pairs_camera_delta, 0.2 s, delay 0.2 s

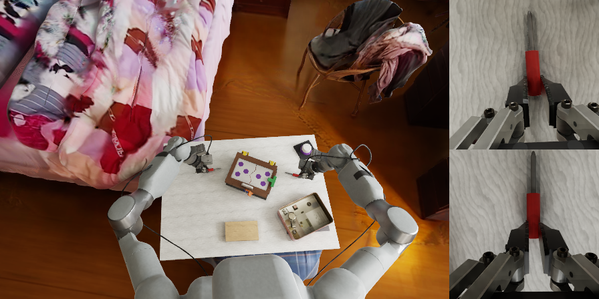R 370 131 1437, -29 34 89, 28 -86 42, 13. L -88 104 1452, 31 37 87, 15 89 -43, 13. Camera 1391, -1 -44 -90

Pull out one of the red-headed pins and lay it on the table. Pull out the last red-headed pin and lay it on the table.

R: position x=+0 y=+0 z=+0 rotation rx=+0.1 ry=-0.1 rz=-0.2 grip=+13 | L: position x=+0 y=+2 z=+2 rotation rx=-0.3 ry=-0.3 rz=+0.2 grip=+14
